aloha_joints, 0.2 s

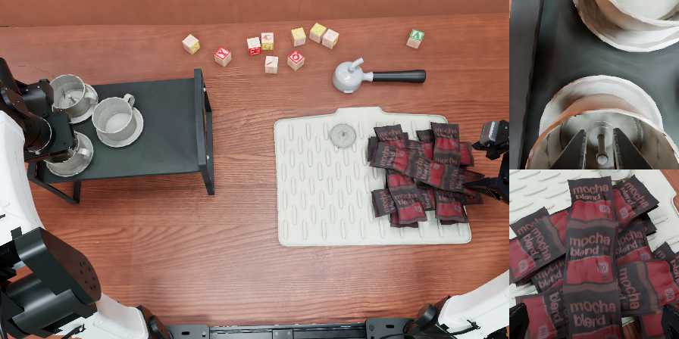R joints -39 110 84 -78 -38 -110, 300 -369 138, 26 58 -77, 91 -41 -1, 83. L joints 26 102 94 -67 2 11, 353 409 191, 25 6 -97, 24 -97 0, 16. Camera 25 36 895, 35 2 -94, -3 -100 -3
[0.446, 1.780, 1.643, -1.175, 0.044, 0.198, 0.16, -0.679, 1.914, 1.467, -1.363, -0.658, -1.925, 0.82]

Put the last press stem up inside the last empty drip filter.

[0.446, 1.780, 1.643, -1.175, 0.044, 0.198, 0.21, -0.679, 1.914, 1.467, -1.363, -0.658, -1.925, 0.81]
